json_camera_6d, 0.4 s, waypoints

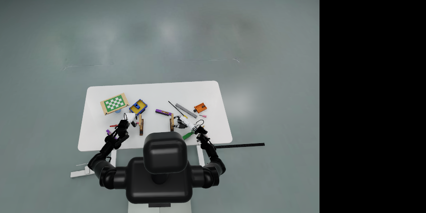R 103 126 1344, -100 2 -1, -2 -89 46, 43, tips -45 117 186, -46 179 203, -49 123 148, -68 130 138, -88 137 128. L -182 117 1363, 52 37 77, -4 -89 46, 31, tips 36 111 189, 39 178 200, 43 125 148, 65 130 140, 85 134 133. Camera 1309, 0 -47 -88
{"right": {"position": [0.103, 0.126, 1.344], "rotation": [-0.004, -0.456, -0.890, -0.023, -0.890, 0.456], "gripper": 0.043, "thumb": [-0.045, 0.117, 0.186], "index": [-0.046, 0.179, 0.203], "middle": [-0.049, 0.123, 0.148], "ring": [-0.068, 0.130, 0.138], "little": [-0.088, 0.137, 0.128]}, "left": {"position": [-0.182, 0.117, 1.363], "rotation": [-0.854, 0.272, 0.443, -0.045, -0.887, 0.460], "gripper": 0.031, "thumb": [0.036, 0.111, 0.189], "index": [0.039, 0.178, 0.200], "middle": [0.043, 0.125, 0.148], "ring": [0.065, 0.130, 0.140], "little": [0.085, 0.134, 0.133]}}

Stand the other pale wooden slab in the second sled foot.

{"right": {"position": [0.103, 0.127, 1.347], "rotation": [0.000, -0.454, -0.891, -0.023, -0.891, 0.454], "gripper": 0.000, "thumb": [-0.045, 0.117, 0.186], "index": [-0.046, 0.179, 0.203], "middle": [-0.049, 0.123, 0.148], "ring": [-0.068, 0.130, 0.138], "little": [-0.088, 0.137, 0.128]}, "left": {"position": [-0.182, 0.117, 1.363], "rotation": [-0.855, 0.273, 0.442, -0.046, -0.887, 0.459], "gripper": 0.036, "thumb": [0.036, 0.111, 0.189], "index": [0.039, 0.177, 0.200], "middle": [0.043, 0.125, 0.148], "ring": [0.065, 0.130, 0.140], "little": [0.085, 0.134, 0.133]}}
